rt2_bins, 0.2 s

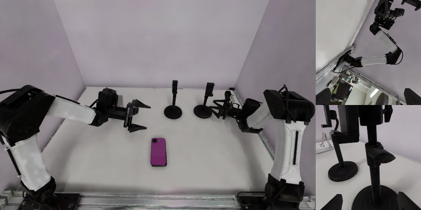R 481 -304 96, 60 80 -4, 80 -60 -7, 70. L 300 63 172, -4 -98 -18, 49 -18 86, 94. Camera -175 8 661, 75 0 -66, 1 -100 1

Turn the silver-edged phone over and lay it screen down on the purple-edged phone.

0 121 115 137 129 134 109 65 128 128 128 128 128 128 2
